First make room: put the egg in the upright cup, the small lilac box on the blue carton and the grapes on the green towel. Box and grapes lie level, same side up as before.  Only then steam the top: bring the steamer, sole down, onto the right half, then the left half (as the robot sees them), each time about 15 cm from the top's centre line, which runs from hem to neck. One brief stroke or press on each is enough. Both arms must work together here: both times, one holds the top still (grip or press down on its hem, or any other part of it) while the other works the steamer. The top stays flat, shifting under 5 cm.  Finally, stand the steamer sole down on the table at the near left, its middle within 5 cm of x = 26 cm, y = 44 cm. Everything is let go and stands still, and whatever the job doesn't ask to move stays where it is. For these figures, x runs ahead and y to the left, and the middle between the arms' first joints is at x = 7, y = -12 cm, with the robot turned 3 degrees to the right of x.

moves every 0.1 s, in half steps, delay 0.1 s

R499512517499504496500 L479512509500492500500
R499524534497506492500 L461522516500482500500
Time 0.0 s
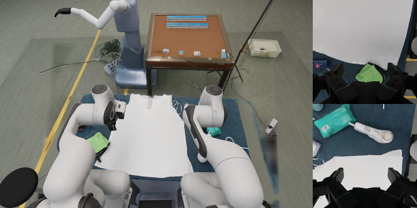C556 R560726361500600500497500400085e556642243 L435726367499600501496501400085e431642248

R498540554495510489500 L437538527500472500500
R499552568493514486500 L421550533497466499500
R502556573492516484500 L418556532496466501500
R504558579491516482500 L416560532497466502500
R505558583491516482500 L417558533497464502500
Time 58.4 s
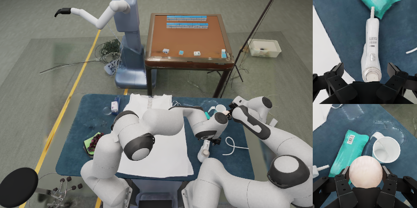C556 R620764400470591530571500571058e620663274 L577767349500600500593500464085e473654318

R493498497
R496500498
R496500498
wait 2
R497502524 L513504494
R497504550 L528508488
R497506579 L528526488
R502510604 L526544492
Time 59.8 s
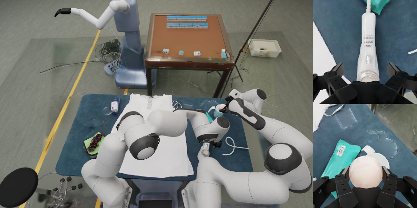C556 R617766415470590530568499573058e622667287 L580775347498600500593502463085e478659320

R510530544498506501490 L512532504
R509530535 L513530501
R509526528 L513526501
R510526522 L513522501
R512522521501506497490 L511518502
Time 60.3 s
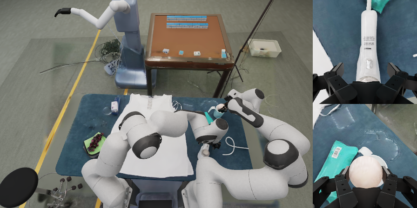C556 R617771419468590529569501573058e624671292 L580781347498600500593502463085e480661321

R511520524501506497490 L512518504
R511520524502506496490 L512518504
R512522526502506496490 L512518504
R511518524502506496490 L511514502
R511512524502506496490 L511510502
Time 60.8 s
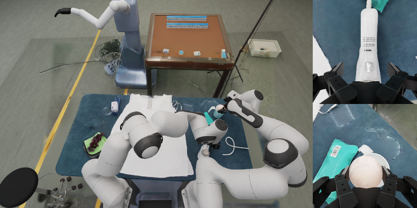C556 R617774418467590528569502573058e625673293 L580784347498600500593502463085e481662322

R511508524501506494490 L511506502
R511506524501506494490 L511502502
R511504524501506494490 L511502502
R513504523501506494490 L511502502
R512504521501506494490 L511502502
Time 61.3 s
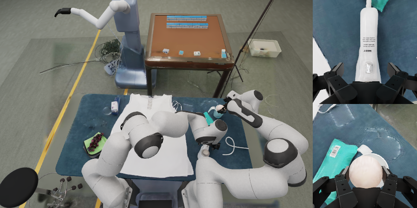C556 R617775419467590528569502573058e625673293 L580784347498600500593502463085e481663322

R512504521501506494490 L511502502
R512504521501506494490 L508502502
R512504521501506494490 L504502502
R512504521501506494490
R509504518502504496490
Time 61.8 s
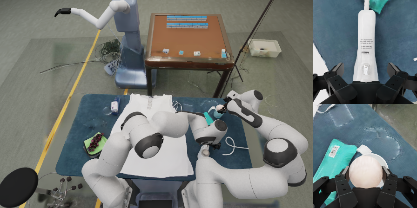C556 R618775420468590529569501572058e625673294 L581785348500600500593500464085e481663322

R506502513
R504500507
R504500502
R504500499
hold
R504500499
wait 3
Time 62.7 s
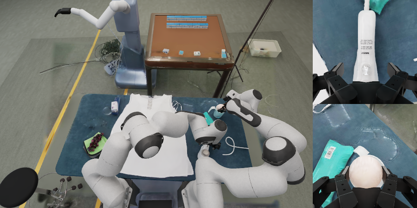C556 R619775421469590530570500572058e625673295 L581785348500600500593500464085e481663322

hold
hold
hold
R502500499500500500516 L499500498500502500460
R502500499500500500516 L499500498500502500460
R502500499500500500516 L499500498498502501460
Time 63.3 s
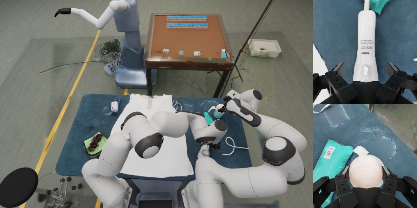C556 R619776421470590530570500571064e625673295 L581785348500600500593500464073e481663322

R500498500500500500510 L499500498498502501460
L499500498498502501460
R497496499 L499500498498502501460
R497496499 L499500498498502501460
R497496499 L498500497498502501461
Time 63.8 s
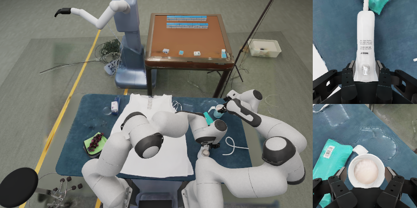C556 R619776421470591530570500571074e625674295 L581785348500600500593500464039e481663322

R497496499 L498500497498502501461
R497496499 L498500497498502501461
R497498499
R497498499
R497498499
R497498499
R497472499 L498482497
R497446499 L498466497
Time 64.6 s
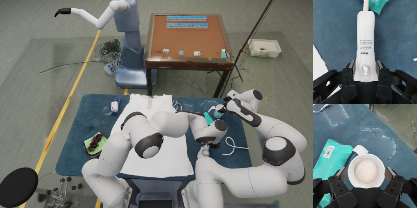C556 R619775421470590530570500571074e625673295 L581785348500600500593500463039e481663322

R472436504496500501460 L493444500
R447434504489500502460 L491422504
R440448499485500503460 L492414506
R423468500485500503460 L476418514
R412488501485500503460 L458430520501496497490
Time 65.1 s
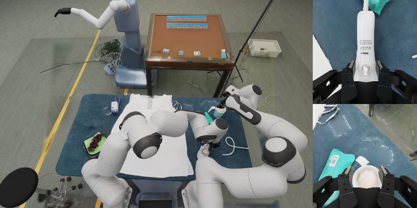C556 R612765425469590530570501571041e623670296 L580779349499600500592501462039e479661321

R400500501483498504460 L441442522
R421504497485498503469 L443456516
R422504498485500503478 L439464516
R422506498484500501488 L436470516
R413508500484500501500 L431472519499496496490
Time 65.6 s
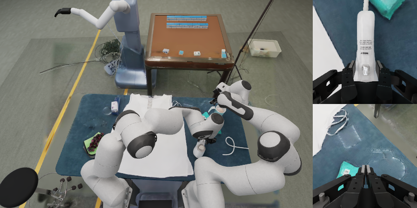C556 R598765428467591526569505572002e619668301 L572775353498600500593502463039e474656320

R433508496486500500500 L447472514499496496490
R428508497486500500500 L444472517501496494490
R427510498486500500500 L443472519500496493490
R417512502486500500499 L436474523502496492490
R434510498486500500499 L447472518503496493490
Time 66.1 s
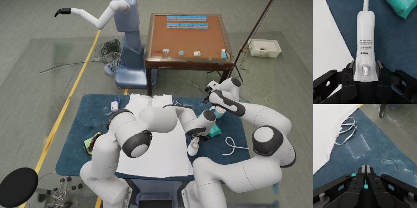C556 R582767431465592520569510572001e616667308 L561776358497600499593502463039e469652320

R432510502486502500499 L444472520503496493490
R431510505486502500499 L442472521503496493490
R423512510486502500499 L436474526503496493490
R439510509488500500499 L447474521503496493490
R436512511488500500499 L443474523503496493490
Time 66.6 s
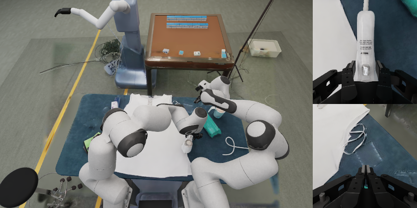C556 R567769433464592515568515572001e611668316 L551776363497600498593502463039e464649319

R434514512488500500499 L440474525503494493490
R423518515487502502499 L433474530503494493490
R438514512488502500499 L446474524506496494490
R433518515489500502499 L443474526506496494490
R430520517488500503499 L443474526506496494490
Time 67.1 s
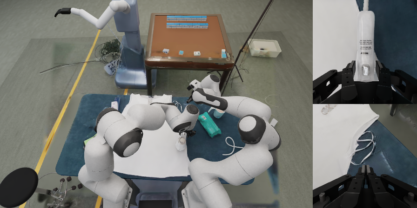C556 R554772435465593511568517571001e606668323 L541776367497600498593502464039e460647318

R419526520486500504499 L435474529504496495490
R433522515489502505499 L447472525504496495490
R429526516487500506499 L444474527506494494490
R427528517487500506499 L442474529504494492490
R418534521486500507499 L436474530504494492490
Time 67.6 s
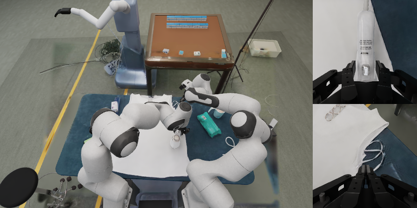C556 R542775438464593508568520571001e601671330 L533777371497600498593502464039e456645317

R433528515487500506499 L446474524506496494490
R427530517486500504499 L446476526506496494490
R426530518484500505499 L443476526506496494490
R417534519484500505499 L438478529506496494490
R432526516487500506499 L449476524506496494490
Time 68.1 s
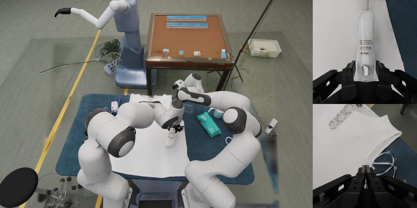C556 R528781441463593503567524570001e595676339 L522777376498600497593501464039e453644316

R436540516487502506499 L452482525506494494490
R441552515486502504499 L453486524506494494490
R445558515486502504499 L457490521506494494490
R457566511489500505499 L466498518506496494490
R472566509491500504499 L479504512506496494490
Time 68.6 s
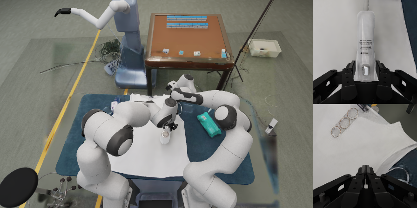C556 R518788443462593500567527569001e590682345 L514779380498600498594501465039e451643316

R487556506493500504499 L490502507506496494490
R497546507 L497504507504496495490
R498538508 L501504509505496497490
R497534509 L502506511505496497490
R495530511 L502506513507496496490
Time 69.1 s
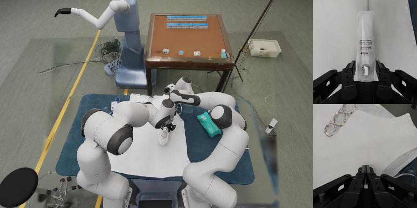C556 R516797443461592497568531567001e588688349 L512782379498600497594501466039e451644317

R494526509 L502504513507496496490
R494520509 L502504513507498496490
R496516508 L502504513508498497490
R496516508 L502506513508498497490
R496516508 L500510512506498498490
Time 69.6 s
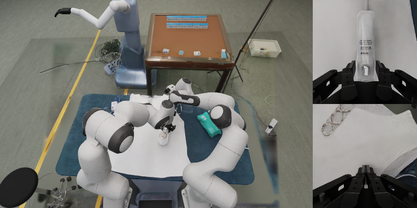C556 R516799443461592497568531566001e588689349 L512784380499600497594500466039e451644319

R496516508 L500510512506496498490
R496516508 L500510512506496498490
R496516508 L500508512506496498490
R496514508 L500508512506496498490
R496514508 L500508512506496498490
R496514508 L500508512506496498490
R496514508 L500508512506496498490
R496514508 L500508512505496497490
R496514508 L500484512505494497490
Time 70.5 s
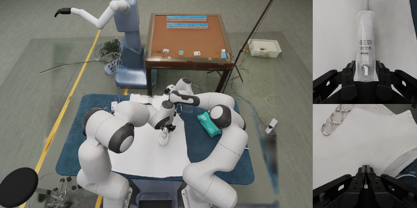C556 R516799443461592497568531567001e587689350 L512784380499600498594500465039e451644318

R496514508 L500458512505494497490
R496514508 L471438517505494497490
R496514508 L442420521505494497490
R497514507 L413424524503496498490
R497514507 L392438521
R497514507 L386456516
R497514507 L413468507
